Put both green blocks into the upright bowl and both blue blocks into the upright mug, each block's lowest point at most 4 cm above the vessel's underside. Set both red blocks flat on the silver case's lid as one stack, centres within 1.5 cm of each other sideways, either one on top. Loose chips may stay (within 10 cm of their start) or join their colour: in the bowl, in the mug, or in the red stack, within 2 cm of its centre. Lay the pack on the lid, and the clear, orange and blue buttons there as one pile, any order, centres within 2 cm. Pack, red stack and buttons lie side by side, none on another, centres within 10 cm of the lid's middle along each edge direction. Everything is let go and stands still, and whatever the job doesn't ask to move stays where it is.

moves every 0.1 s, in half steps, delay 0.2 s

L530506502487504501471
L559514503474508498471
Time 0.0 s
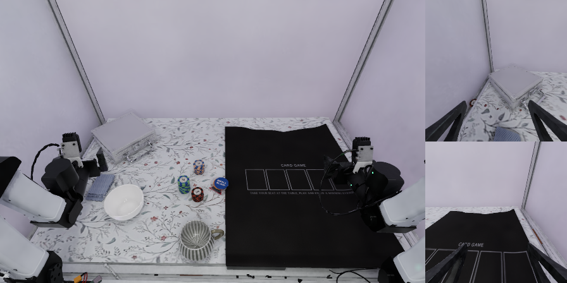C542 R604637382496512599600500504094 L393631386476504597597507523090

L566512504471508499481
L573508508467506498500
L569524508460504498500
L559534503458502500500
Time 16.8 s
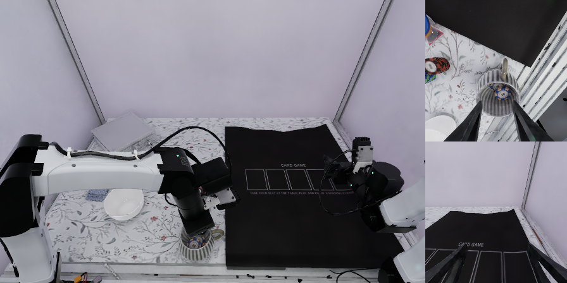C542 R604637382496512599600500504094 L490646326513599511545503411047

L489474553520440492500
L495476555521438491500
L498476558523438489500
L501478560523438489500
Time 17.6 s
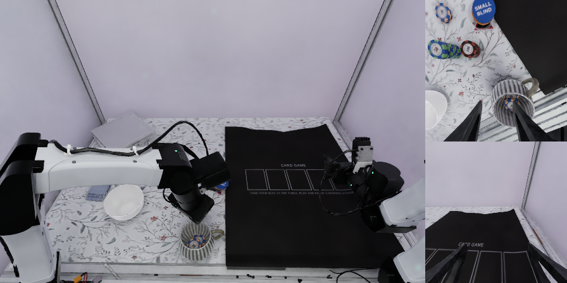C542 R604637382496512599600500504094 L487645338506595529585511448047

L503500564524438490500
L505500565524438490500
L503500564524438490500
L503502564526438492500
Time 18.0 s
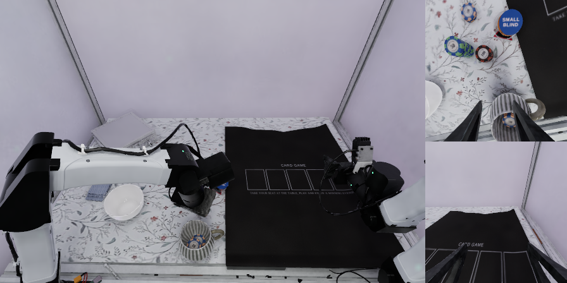C542 R604637382496512599600500504094 L487648345499593537596512473047

L499504563526438492500
L497506562526438492500
L492506559525440493500
L493502554524446495500
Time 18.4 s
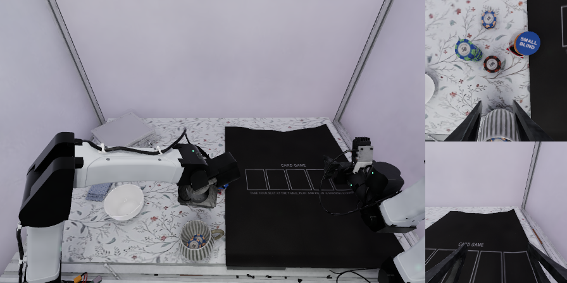C542 R604637382496512599600500504094 L488651351492590542600510498047

L492498546520454497500
L488492533516468502500
L486492527513472502500
L482492524512476504500
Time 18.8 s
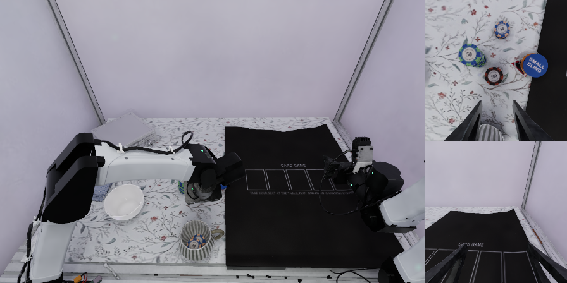C542 R604637382496512599600500504094 L489653357486588546598504522047

L484494525512474504500
L483496527513474507500
L484496528513474507500
L484494523511480508500
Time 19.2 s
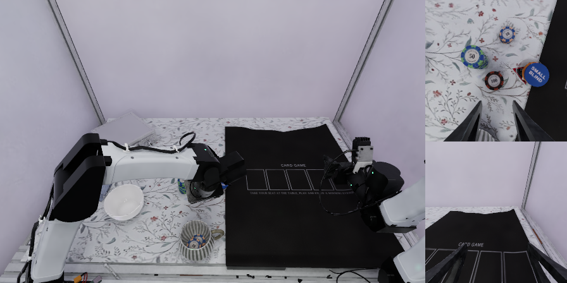C542 R604637382496512599600500504094 L489654360483587546595502532047

L481490516510486507500
L481486513509492509500
L482486512507496507500
L483486510506496509500
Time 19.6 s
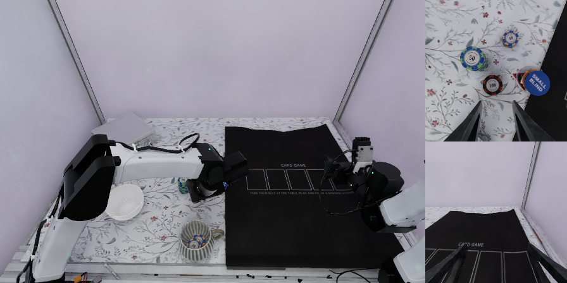C542 R604637382496512599600500504094 L489655361481586547593501537047

L483486510506496509500
L486486509507498507500
L491492506505498506500
L493498503
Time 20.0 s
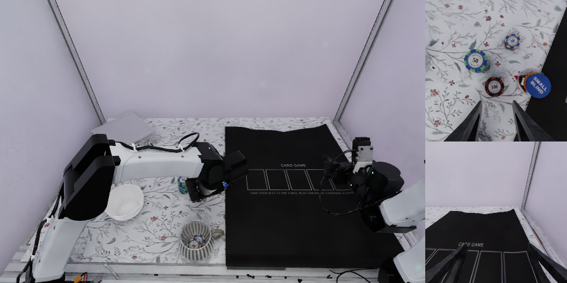C542 R604637382496512599600500504094 L487653362478585549592502539047

hold
hold
hold
L503502500
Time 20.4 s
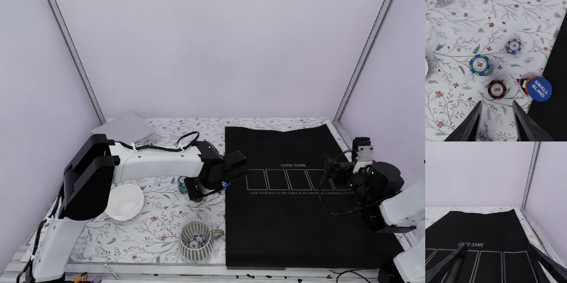C542 R604637382496512599600500504094 L486653362476584549592503539047

L503500500
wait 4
L495516506498486499525
L486532512498470499525
L486548512498470499517
L481554506497476500500
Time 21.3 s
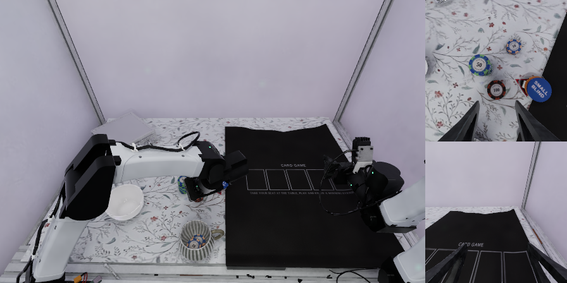C542 R604637382496512599600500504094 L487654363475584549590502543070

L484546498497486500500
L491536496498492499500
L492536494498494499500
L495538494
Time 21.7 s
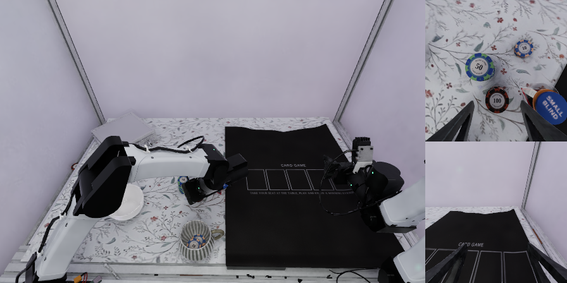C542 R604637382496512599600500504094 L485660365469583546585503552071

L495538494
L495536494497496500500
L494536495
L495532496
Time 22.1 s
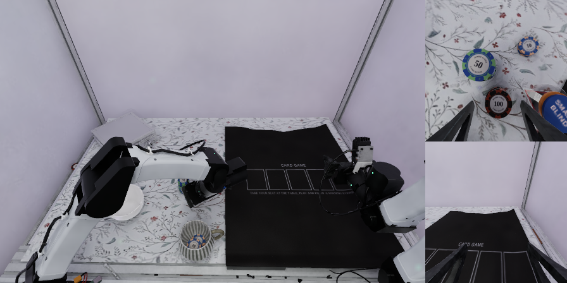C542 R604637382496512599600500504094 L484663365469583545585503553071

L495526496
L494520495
L494516495
L492516494
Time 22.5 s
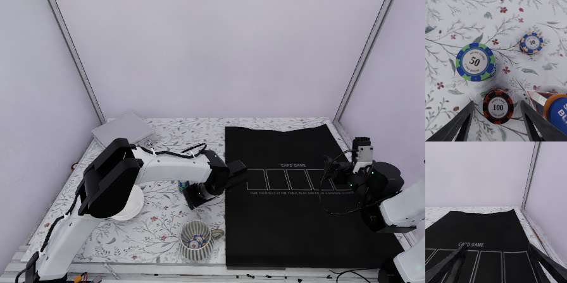C542 R604637382496512599600500504094 L485665365469583545584503554071

L494512495
L498508496
L500504497
hold
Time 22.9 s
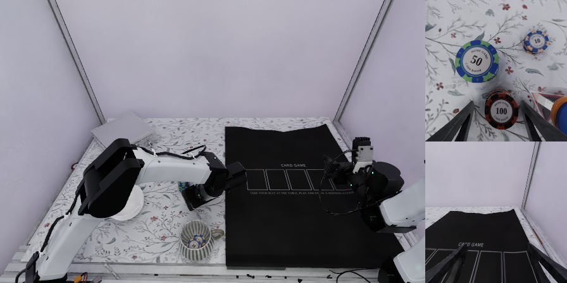C542 R604637382496512599600500504094 L483667365468583545584504554071

hold
hold
hold
hold
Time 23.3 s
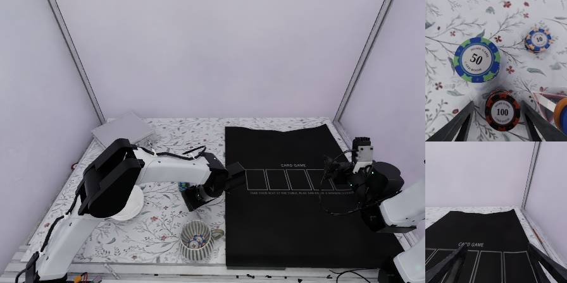C542 R604637382496512599600500504094 L484668364468584544584504554071

L500498500500500500460
L500498500500500500460
L500498500500500500471
L500498500500500500488
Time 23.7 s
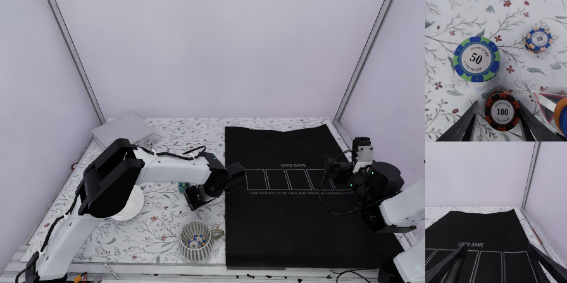C542 R604637382496512599600500504094 L484668364468584544584503554041

L500498500500500500488
L500498500500500500488
L500476500
L500456500
L500436500
L502416501
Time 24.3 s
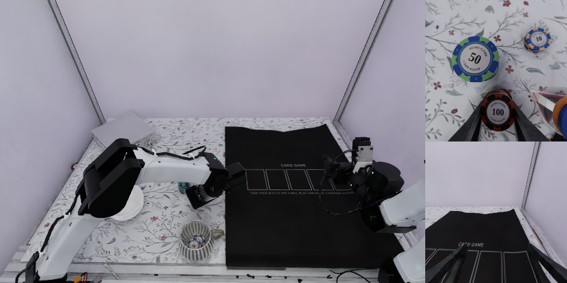C542 R604637382496512599600500504094 L483667364468584543584504554041

L505402504
L502394504
L489392509
L477392515505502496490
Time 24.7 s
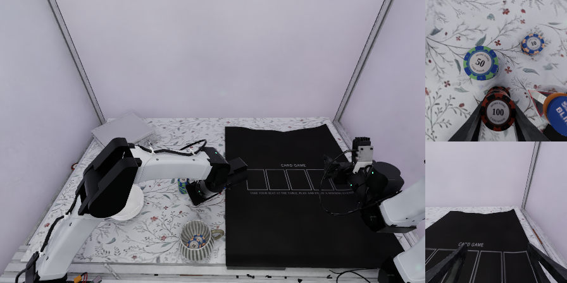C542 R604637382496512599600500504094 L484661364467584543584506554041

L452408532505506496490
L436424548504510498490
L442446542503512500490
L446460547504514498490
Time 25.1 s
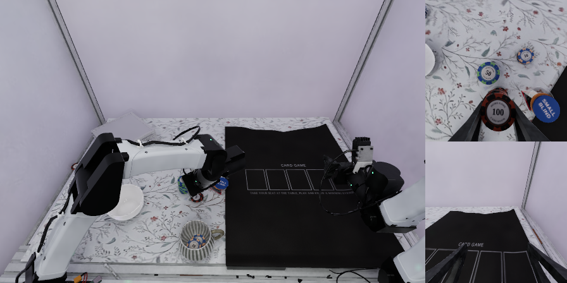C542 R604637382496512599600500504094 L479652367467584543583505555041

L452470552505518496490
L447470556506520495490
L466464547507518493490
L462458556510518493490
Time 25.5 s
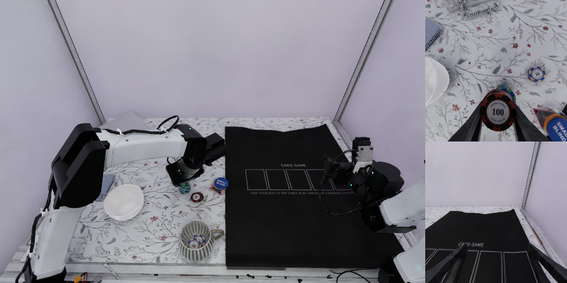C542 R604637382496512599600500504094 L466651374466585541585509552041

L462460559510520493490
L451464561507522493490
L466464550509518491490
L461462558510518493490
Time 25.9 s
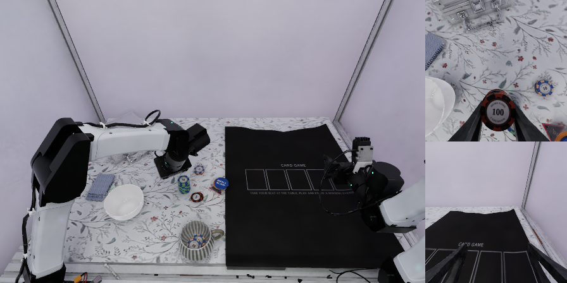C542 R604637382496512599600500504094 L458650380468585542587508548041

L461462558512520494490
L454462563510522493490
L469462554512518494490
L461460561512518494490
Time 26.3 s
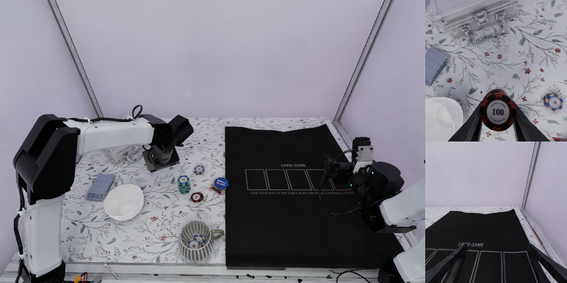C542 R604637382496512599600500504094 L447650388471586542589508545041

L461460561512520494490
L453462565512522494490
L466460557513518492490
L460458562515518493490
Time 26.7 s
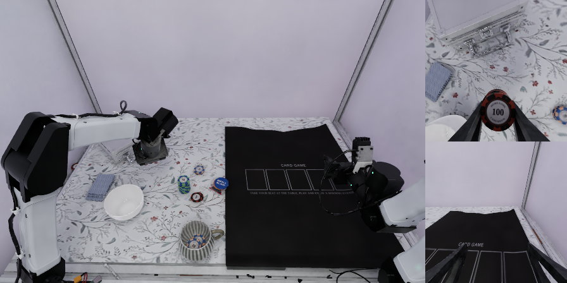C542 R604637382496512599600500504094 L438650395474587542591508541041

L461456563515520493490
L454454570516522495490
L468454561516520495490
L462452566518518496490
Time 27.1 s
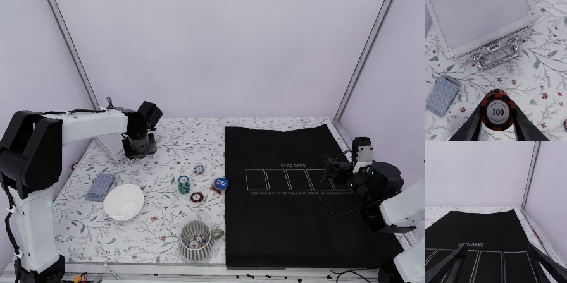C542 R604637382496512599600500504094 L428650401476588542593507537041

L463452572518520496490
L456450582518522496490
L469450577518520496490
L463456582518518496490
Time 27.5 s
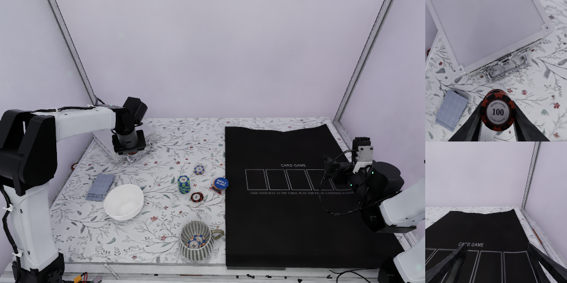C542 R604637382496512599600500504094 L419648406479588543594506533041

L461466581515520496490
L455472586514522498490
L466472574514520498490
L458468576516520499490
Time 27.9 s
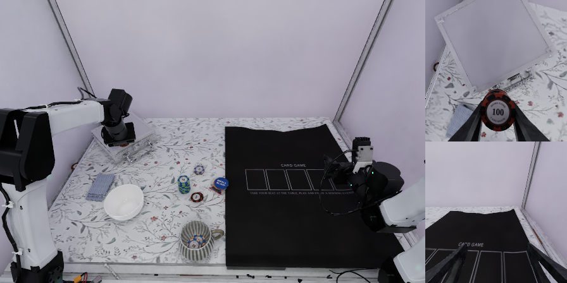C542 R604637382496512599600500504094 L410647414482588544596504529041

L459466577516520499490
L449464587516522499490
L463466572513520499490
L455470566512518501490
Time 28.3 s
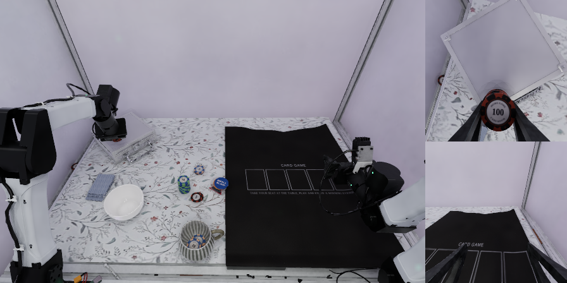C542 R604637382496512599600500504094 L402646423485587547597503525041

L454472563509520501490
L447470573510522500490
L460472562510520500490
L455478556507518500490
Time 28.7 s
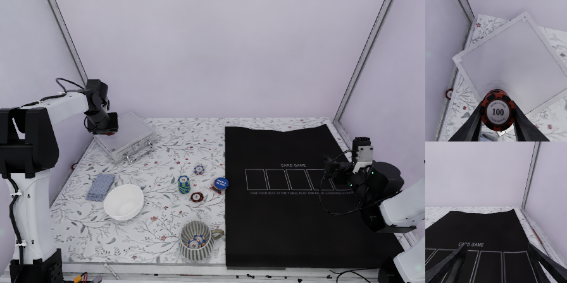C542 R604637382496512599600500504094 L392645431488587549598502521041

L459482550507518500490
L474480550510518500490
L483496540510516500490
L492506529507514500490
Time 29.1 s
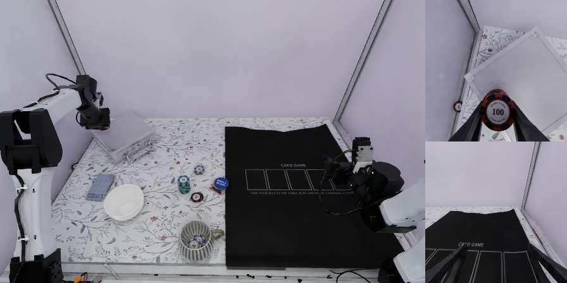C542 R604637382496512599600500504094 L385646436489587549598502518041

L498508530510512500490
L501502533512512501490
L501496533514510501490
L503492534516508502490
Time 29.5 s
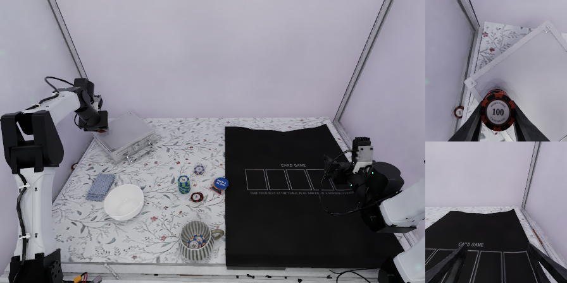C542 R604637382496512599600500504094 L383651436491588546599502515041

L503494534516508502490
L502500531516508502490
L503504530514506501490
L503506530514506501490
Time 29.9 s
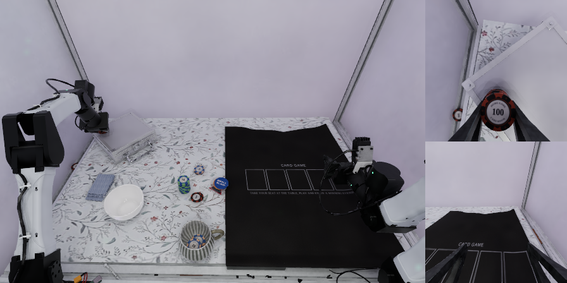C542 R604637382496512599600500504094 L383653436491588546599502514041

L503498530514506501490
L503498527514506501490
L504498522512506501490
L503498520510506500490
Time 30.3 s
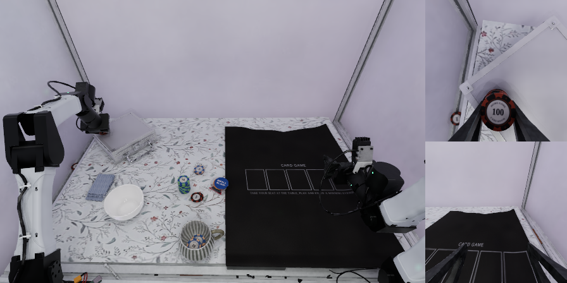C542 R604637382496512599600500504094 L383653437491587549599502514041

L504498515507506500490
L504498515507506500490
L503498512504506501490
L505498511504504501490
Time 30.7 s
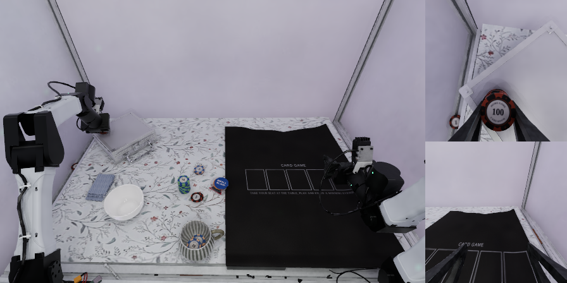C542 R604637382496512599600500504094 L383653439492586551599502513041

L504498508
L503498507
L503498507
L501498506
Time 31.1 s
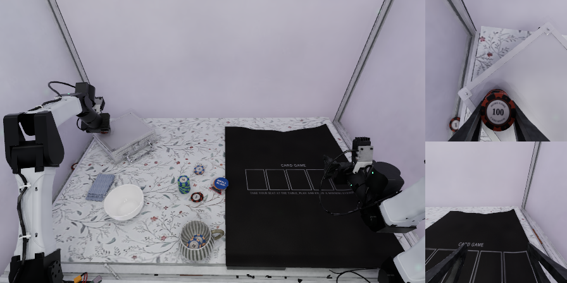C542 R604637382496512599600500504094 L383653439492585552599502512041

hold
hold
hold
hold
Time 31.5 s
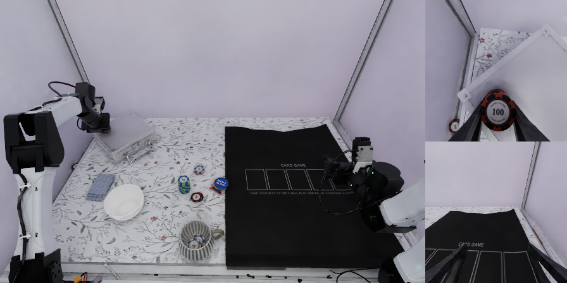C542 R604637382496512599600500504094 L383653440492585552599502512041

L502498501500500500516
L500498500500500500516
L500498500500500500514
hold
hold
